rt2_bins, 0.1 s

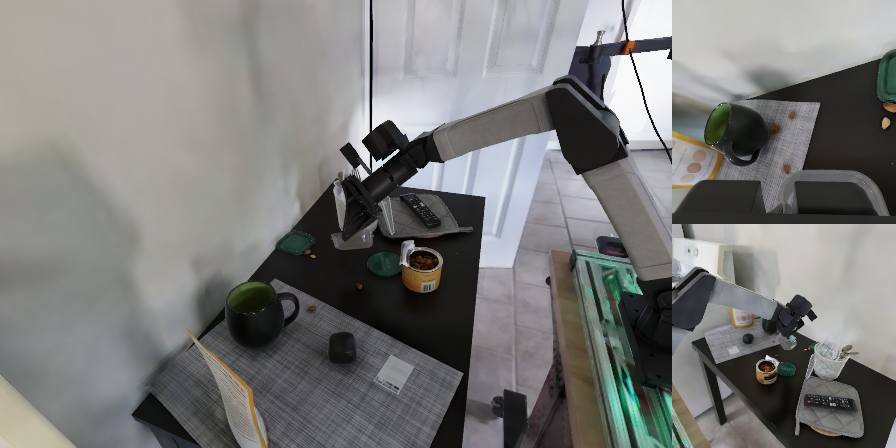R 550 13 131, 65 53 -54, 13 -78 -61, 1. Camera 312 565 555, 36 -76 -55, -92 -40 -5

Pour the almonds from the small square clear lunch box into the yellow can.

0 135 132 122 117 122 135 255
